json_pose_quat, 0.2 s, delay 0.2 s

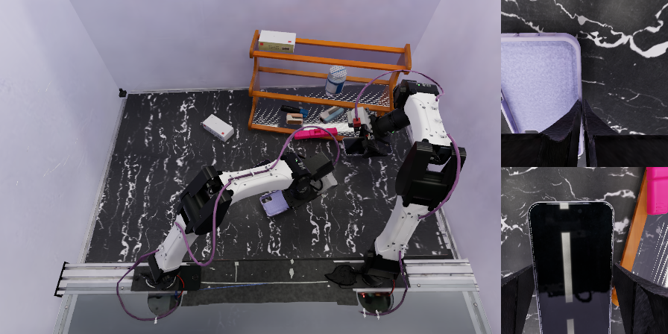R 373 -315 127, 7 57 -82, 100 -2 7, 74. L 210 -89 35, 10 -21 -97, -91 -40 0, 1. Camera -173 17 940, 51 3 -86, -1 -100 -4
{"right": {"position": [0.373, -0.315, 0.127], "rotation": [0.184, -0.674, -0.674, -0.238], "gripper": 0.074}, "left": {"position": [0.210, -0.089, 0.035], "rotation": [0.062, 0.832, -0.542, 0.099], "gripper": 0.001}}

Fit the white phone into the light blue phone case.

{"right": {"rotation": [0.184, -0.674, -0.674, -0.239], "gripper": 0.063}, "left": {"position": [0.153, -0.122, 0.025], "rotation": [0.073, 0.783, -0.610, 0.094], "gripper": 0.000}}
